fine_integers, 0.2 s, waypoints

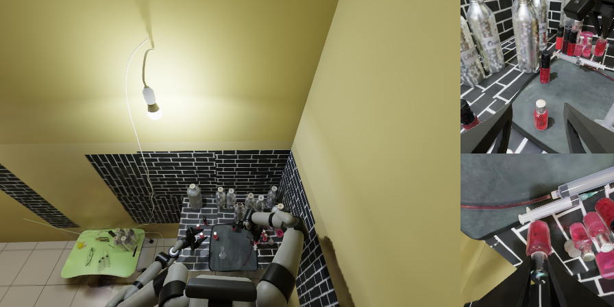R 352 -165 112, -10 -19 -98, 89 -45 -1, 15. L 351 142 139, 54 -81 -22, -83 -55 -1, 47. Camera -97 -24 1279, 70 3 -72, 5 -100 1
35196,-16491,11216,25708,15927,-2822,1457,35092,14244,13902,18334,-9949,14676,4727

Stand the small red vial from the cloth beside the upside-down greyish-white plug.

33350,-21730,10461,25418,16183,-2690,841,30039,10692,13106,17636,-10664,13850,4812
